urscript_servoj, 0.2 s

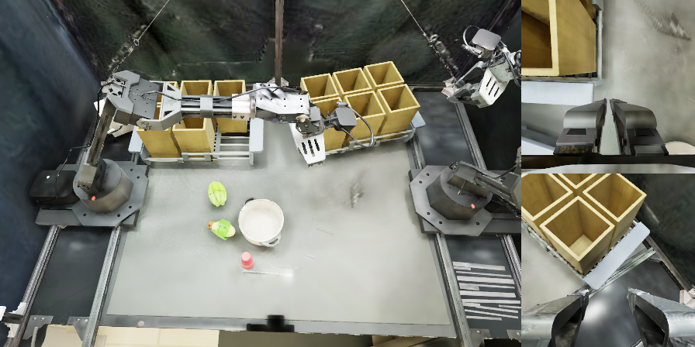R joints -117 -43 46 33 77 -89, 212 -446 216, 39 41 -82, 82 -55 11, 40. L joints 4 35 -27 11 72 -10, 93 -80 120, 18 -19 -96, -96 -26 -13, 2. Camera -380 9 831, 49 4 -87, 4 -100 -3
servoj([-2.0353, -0.7443, 0.8022, 0.5838, 1.3397, -1.5473]) # right
rq_move(67) # right
servoj([0.0766, 0.6047, -0.4692, 0.1983, 1.2485, -0.1680]) # left
rq_move(245) # left

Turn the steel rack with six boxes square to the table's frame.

servoj([0.0768, 0.6031, -0.4606, 0.1973, 1.2404, -0.1712]) # left
